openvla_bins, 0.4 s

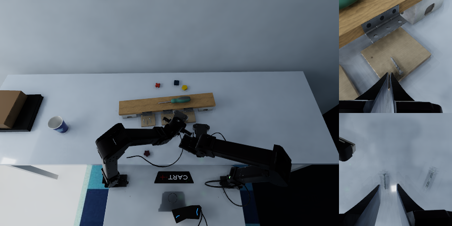R 138 168 926, 6 9 99, 99 9 -6, 21. L 73 47 1016, 45 -31 84, 83 49 -26, 3. Camera 933, -1 -49 -87

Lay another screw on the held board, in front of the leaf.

124 131 127 128 128 128 65 128 128 128 128 128 128 5
